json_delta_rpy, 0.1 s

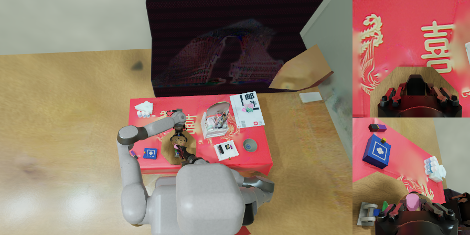R 386 42 185, 62 48 -61, 71 -2 71, 24. L 538 16 154, 14 -2 -99, -8 -100 1, 38. Camera 37 33 1491, 41 0 -91, -3 -100 -2

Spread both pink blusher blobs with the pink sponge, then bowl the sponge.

{"right": {"position": {"x": 2.5, "y": 2.3, "z": 0.2}, "rotation": {"roll": -1.1, "pitch": 0.1, "yaw": 0.8}, "grip": 0.21}, "left": {"grip": 0.36}}
